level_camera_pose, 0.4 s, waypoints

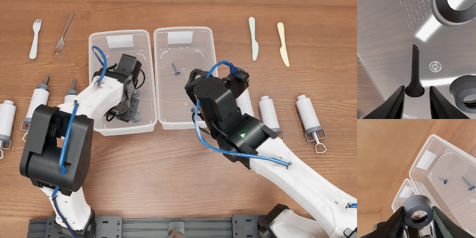R 76 661 329, -20 51 84, 52 78 -35, 33. L -146 873 309, -15 99 6, 96 16 -23, 29. Camera 892, 4 95 32, 100 -4 0
R519665332480551584552578465033 L464718327485599506596516477029

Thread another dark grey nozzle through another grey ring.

R524656328473522594560580499026 L463719327484599506596517477030
